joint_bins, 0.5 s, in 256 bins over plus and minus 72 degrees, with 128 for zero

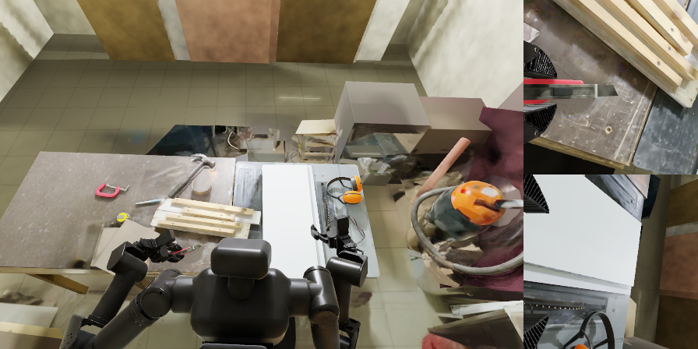R joints 22 -12 -30 -153 2 72 46, 372 -336 188, 78 21 -59, 26 -97 0, 105. L joints 49 46 30 -137 -1 35 -63, 248 320 80, 22 -45 -87, -90 -44 0, 29. Camera -148 -43 1357, 55 -1 -83, 2 -100 2

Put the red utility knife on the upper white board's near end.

128 128 128 128 128 128 128 255 91 148 81 109 129 159 138 0
